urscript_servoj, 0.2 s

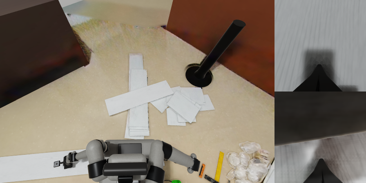R joints 13 74 -50 -75 -4 -54 -13, 81 -263 19, 14 78 -60, 98 -18 1, 0. L joints -5 -5 107 -75 -6 30 -1, 16 597 20, -14 62 -77, 97 23 0, 0. Camera 34 -36 1331, 49 -3 -87, -2 -100 2
servoj([0.2349, 1.2976, -0.8814, -1.3041, -0.0642, -0.9499, -0.2322]) # right
rq_move(255) # right
servoj([-0.0947, -0.0959, 1.8642, -1.3144, -0.1125, 0.5283, -0.0181]) # left
rq_move(255) # left

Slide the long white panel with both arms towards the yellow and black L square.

servoj([0.2367, 1.2975, -0.8694, -1.2758, -0.0506, -0.9619, -0.2478]) # right
servoj([-0.1170, -0.1400, 1.9000, -1.3282, -0.1284, 0.5249, -0.0131]) # left
